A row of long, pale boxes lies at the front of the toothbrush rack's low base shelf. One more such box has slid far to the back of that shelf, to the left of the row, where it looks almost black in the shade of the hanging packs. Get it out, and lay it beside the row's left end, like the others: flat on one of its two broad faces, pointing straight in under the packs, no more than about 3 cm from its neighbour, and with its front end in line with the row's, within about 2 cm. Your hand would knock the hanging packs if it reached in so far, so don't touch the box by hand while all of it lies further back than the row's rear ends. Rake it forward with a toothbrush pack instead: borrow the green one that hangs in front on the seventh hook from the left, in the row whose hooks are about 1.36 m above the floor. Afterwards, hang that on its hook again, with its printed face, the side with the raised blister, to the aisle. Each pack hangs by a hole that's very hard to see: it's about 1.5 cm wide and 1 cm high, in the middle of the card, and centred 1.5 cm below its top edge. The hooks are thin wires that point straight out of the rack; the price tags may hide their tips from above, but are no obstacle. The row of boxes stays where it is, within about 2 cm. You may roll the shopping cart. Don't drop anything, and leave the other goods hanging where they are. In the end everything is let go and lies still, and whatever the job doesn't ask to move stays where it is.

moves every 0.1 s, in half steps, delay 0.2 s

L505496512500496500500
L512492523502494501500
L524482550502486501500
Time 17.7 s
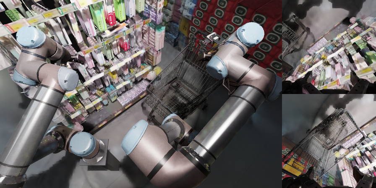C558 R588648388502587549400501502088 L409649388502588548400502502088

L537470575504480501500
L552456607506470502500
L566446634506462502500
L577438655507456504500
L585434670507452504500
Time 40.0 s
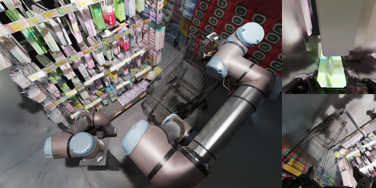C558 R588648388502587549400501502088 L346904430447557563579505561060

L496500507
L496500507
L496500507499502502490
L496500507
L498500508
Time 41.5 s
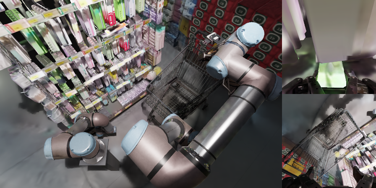C558 R588648388502587549400501502088 L346904433449557565582508557060

L501496496494524511490
L503496497494526511490
L504496495495528509490
L506496495498526508490
L506498495499526504490
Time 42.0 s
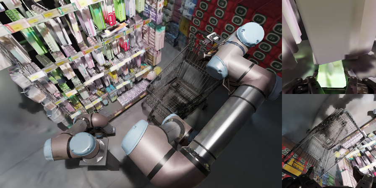C558 R588648388502587549400501502088 L346904433454557568587513547060

L506498494499524502490
L508498496499522502490
L509498499500520500490
L508498501500518500490
L508498501500516500490
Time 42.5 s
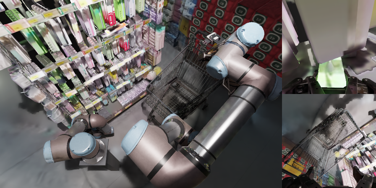C558 R588648388502587549400501502088 L347904432462557573592516535060

L508498501500514500490
L508498502502512501490
L508498502502512501490
L508498502502512501490
L508498502500512500490
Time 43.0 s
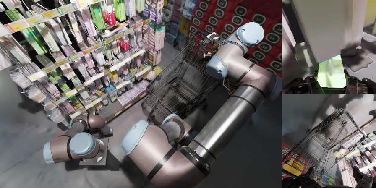C558 R588648388502587549400501502088 L348904432469557576595515528060

L508498502500510500490
L508498502500508500490
L508498502499508502490
L507498504501508503490
L507498504501508503490
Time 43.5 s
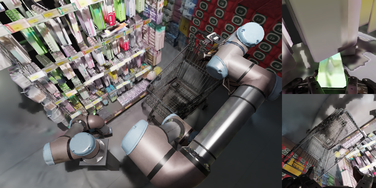C558 R588648388502587549400501502088 L349904432473557578596515522060

L506496506502508501490
L508498502500508500490
L508498502500508500490
L508498502500508500490
L507498504500508500490
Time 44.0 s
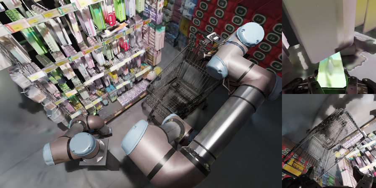C558 R588648388502587549400501502088 L350904433476557579597516519060

L507498504500508500490
L506498506500506500490
L506496506500506500490
L506496506502506501490
L508496507502506501490
